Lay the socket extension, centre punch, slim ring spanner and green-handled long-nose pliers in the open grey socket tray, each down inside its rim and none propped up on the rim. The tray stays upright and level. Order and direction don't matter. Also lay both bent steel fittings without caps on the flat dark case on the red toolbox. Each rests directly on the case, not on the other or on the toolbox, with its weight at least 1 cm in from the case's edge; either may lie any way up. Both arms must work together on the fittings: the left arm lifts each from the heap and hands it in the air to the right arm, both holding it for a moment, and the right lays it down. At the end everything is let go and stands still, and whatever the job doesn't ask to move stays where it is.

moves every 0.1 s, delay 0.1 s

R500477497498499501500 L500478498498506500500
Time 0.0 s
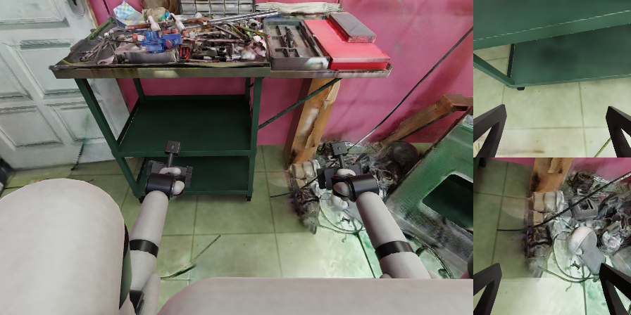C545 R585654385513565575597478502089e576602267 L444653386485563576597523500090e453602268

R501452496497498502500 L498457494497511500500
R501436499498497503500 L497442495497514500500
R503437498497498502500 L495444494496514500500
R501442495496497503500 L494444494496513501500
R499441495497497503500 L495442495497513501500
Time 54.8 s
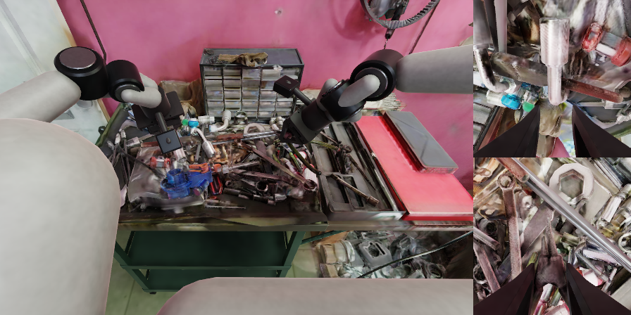C545 R530594360460583538567499574028e596513283 L457595366501593536408515463028e413548272

R529504496495510498490 L503519506
R534503498496511497490 L504522504
R538503500497512496490 L504514502
R538503500496512496490 L502506504
R536503500497511496490 L501503503
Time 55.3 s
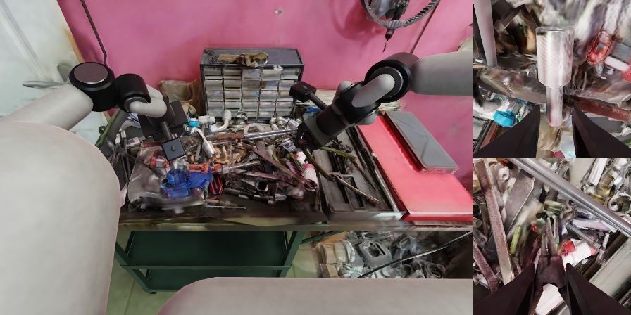C545 R542597357467587536577503564028e598513281 L458602368501593536408515463028e414552274

R535506500497511496490 L501504502
R535511498496512496490 L500504502
R528509500497509497490 L500504501
R524515499498508498490 L501503501
R523522498497508498490 L501503502
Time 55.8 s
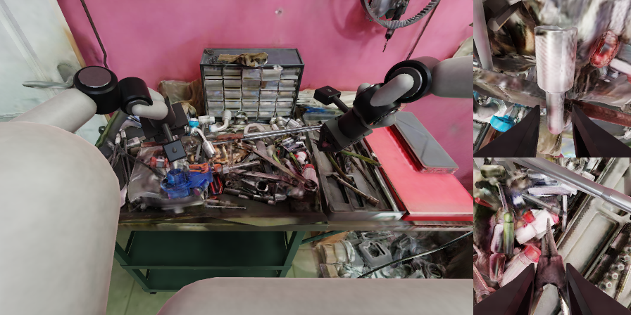C545 R557601357478591535587501550028e600514279 L458604369501593536408515463028e415554274

R522532498497508498490 L500501501500500500472
R517535500498506498490 L501500500500500500472
R508523499499503499490e495506507 L500499500500500500486
R501516500e494502506 L500499500500500501487
R499510504 L500499500500500501487
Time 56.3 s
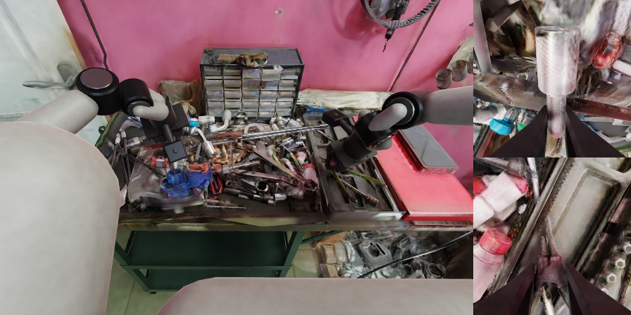C545 R565616353484594532591501542028e600519281 L458605369501593536408515463015e416555275

R498506508
R500507503
R502505501501501499514 L501494500
R502502501501500499511 L500489501
R501488502501500500510e495487498 L499472501
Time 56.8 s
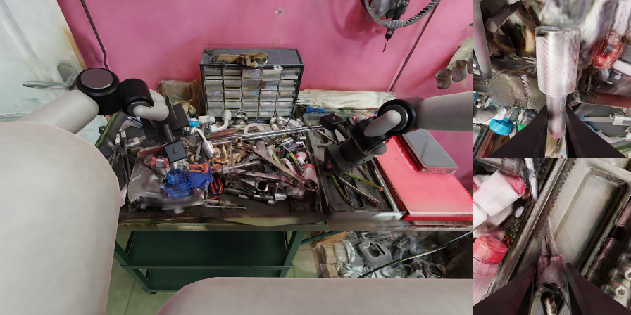C545 R564618355483593534591501542032e600519282 L458605369500593536408515463015e415554275

R501475502e495479494 L499456503
R500454501501499502500 L511447504505498493490
R498442499501497504500 L523447502509496486490
R494445494500495506512 L532461496509496482490
R489451494499494508512 L531470495508497482490
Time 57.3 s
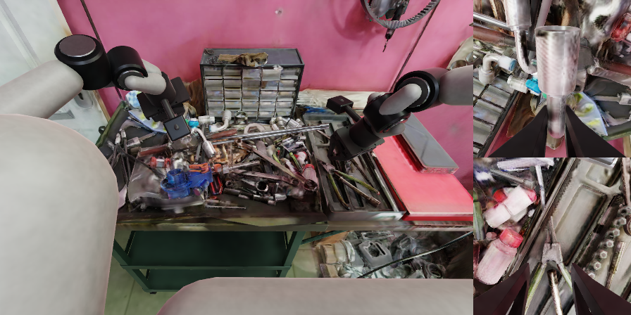C545 R563600354479592533589504545042e599509277 L466584369513589543413531462015e413548273

R479461495498491509507 L526485494506497484490
R474469496498490510500 L525488495507497485490
R478480497499492508500 L519491496505497489490
R478482496498492508500 L520495495504497489490
R475480497498491509500 L522495497506497487490
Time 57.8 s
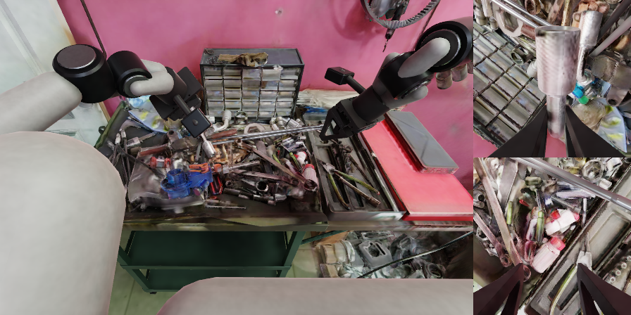C545 R552586352459588525579521557048e599503272 L478580367530580552424553461015e411549268

R477479500499492508500 L521495497506498488490e498502494
R477480499499491508500 L520498496505497489490e498503494
R474480497498490509500e501503505 L521497497506497488490
R477482498498492508500e501504506 L521493497507498489490
R478483498498492508500 L520496498506497488490
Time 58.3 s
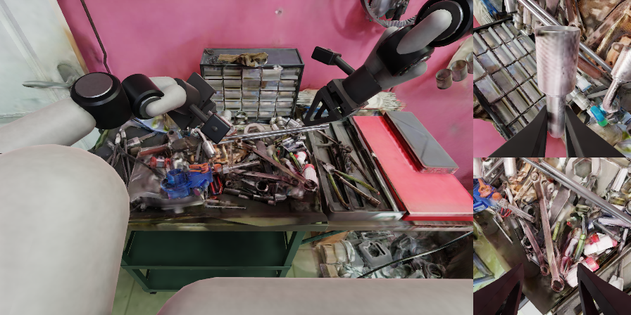C545 R538573353442579517565533568048e598503273 L488580364543568560439570464015e411554265

R476487494496490509500 L522495498507497487490
R476484497498491509500 L521494497506498488490e503513498
R490491501499496504500 L524495496506498487490e505516498
R499498501 L527494496508496485490
R502500502 L520492497506498489490
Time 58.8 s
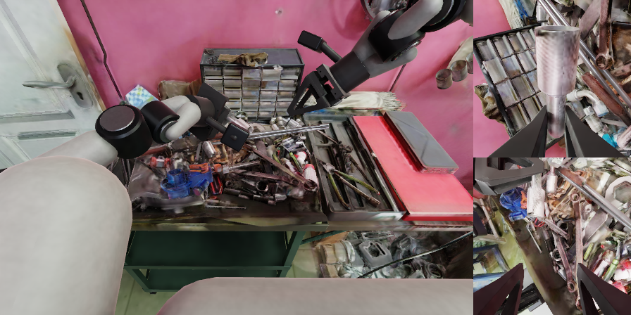C545 R530569350432573506553543573048e598503276 L499581363552550569459586469015e412562264

L516493497505499491490
L514484503509497490490
L520491498507497489490e508513503
L513493498504499493490
L508488502505498494490
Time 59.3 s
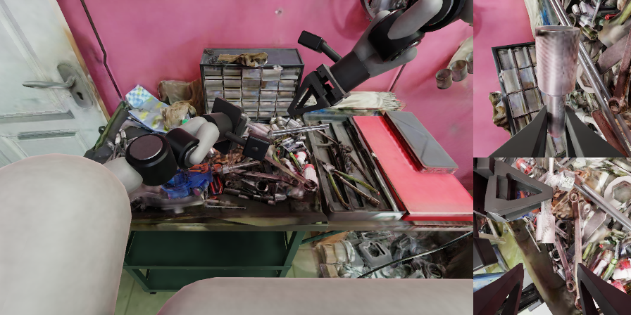C545 R530569350433574506553542573048e597503276 L507582361557539573472592473015e415566264

L508491501504498494490
L510492500504499494490e504501504
L509495499503499494490e502497505
L505493501504498496490
L503488504505498496490
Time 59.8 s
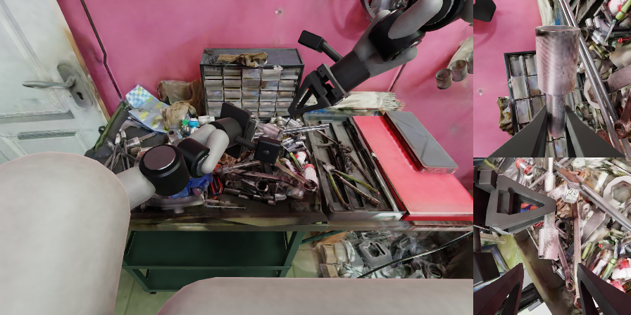C545 R530569351433574506553542573048e597503276 L512582359559532575480595475015e417569265

L507492502504499495490
L505495501503499496490
L501495502e499492505
L498496502e497489505
L498494502
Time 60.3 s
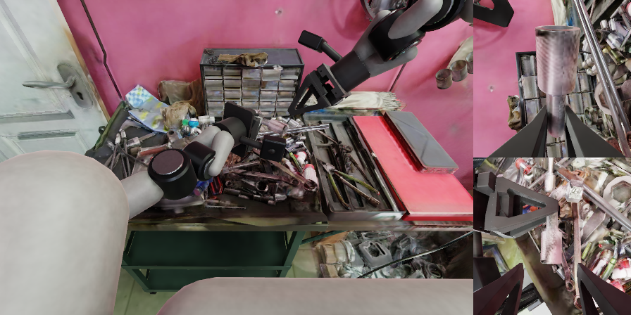C545 R530569351433574506553542573048e597503276 L514581359559526576485597479015e418570266

L497491504
L498492504
L498493503
L498493503
L498493503
L498493503
L498493503
L498494503
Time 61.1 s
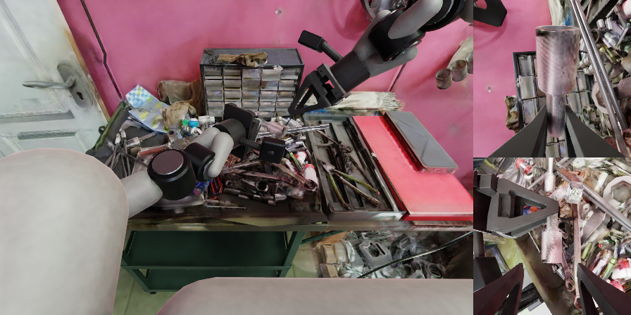C545 R530569351433574506553542573048e597504276 L514580360559526577485597479015e418569266

L499496502
L499498501
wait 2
R492511499
R485523498
R481526499
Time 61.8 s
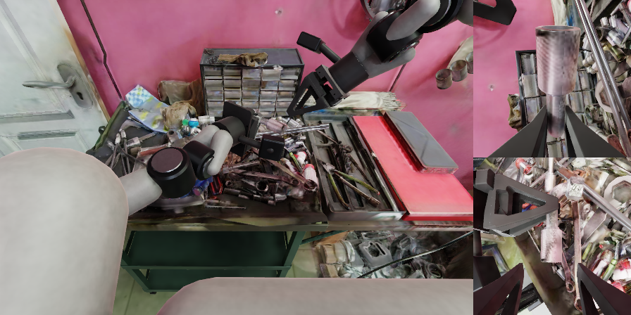C545 R529572351433574507554541573048e597505277 L513580360559525577485597480015e418568267

R482523498 Le497487505
R485513499 Le497484507
R490509500
R495505500500501500460
R497503499500501500460
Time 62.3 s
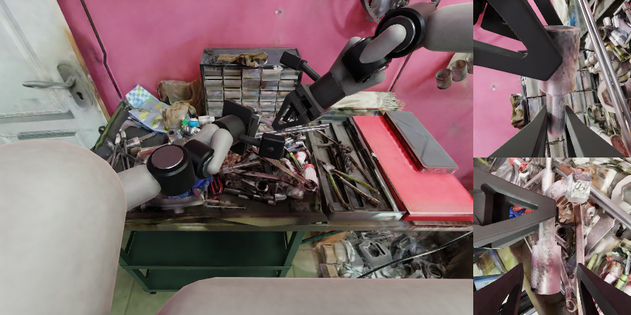C545 R523579351433574506553542573035e596508281 L513579360559525577486597480015e417565268

R498500499500501500466
R500501500501501500475
R500501501501501500475
R500501501501501500475
hold
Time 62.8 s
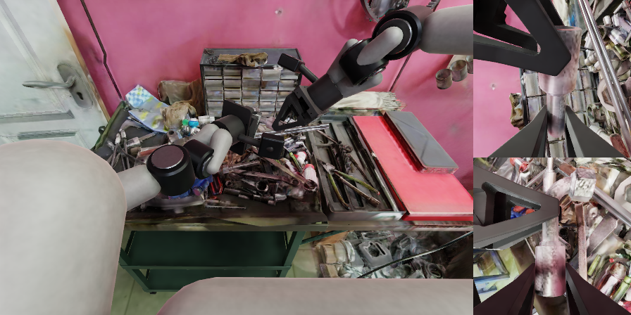C545 R522580351433574506553542573026e595508282 L513579361558525577485597480015e417565268

hold
hold
hold
hold
hold
L501499499500500500515
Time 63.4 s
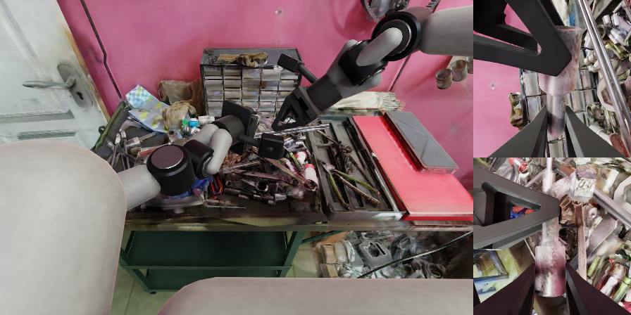C545 R522580351433574507554542573026e595508282 L513579361558525577485597480015e417565268

L501499499500500500515
L500499499500500500514
R499497500
R499497500
R499497500
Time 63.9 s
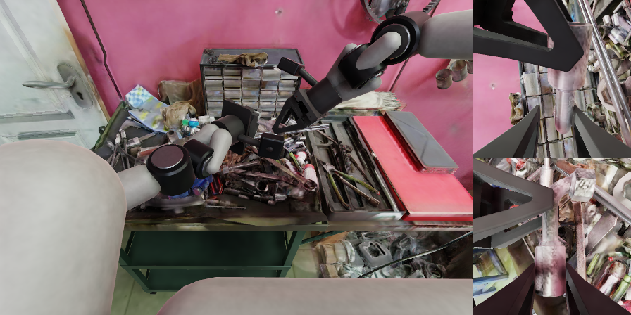C545 R523581351434574507554542573026e596509282 L513579361558525577485597480028e417563268

R500497501
R500498501
hold
R510500507 L495498493
R520502514 L490496486
R532504517501502498490 L486495480e485448495
R538505515501505497490 L481497479e487430497
R531504510501504497490 L480492486501499503500
R532503510502505496490 L482489502501498508500
